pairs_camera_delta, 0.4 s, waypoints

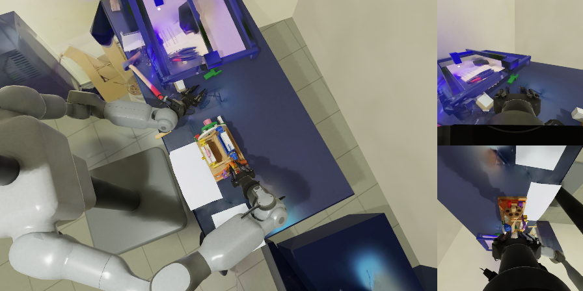R 56 73 1136, -32 -44 84, -88 46 -10, 24. L -86 -278 1404, 47 -63 62, 84 52 -11, 38. Camera 1344, 0 -25 -97

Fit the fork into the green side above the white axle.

R: position x=+0 y=+0 z=+0 grip=-1 | L: position x=+10 y=-40 z=+37 rotation rx=+1.9 ry=-0.3 rz=-4.2 grip=+1
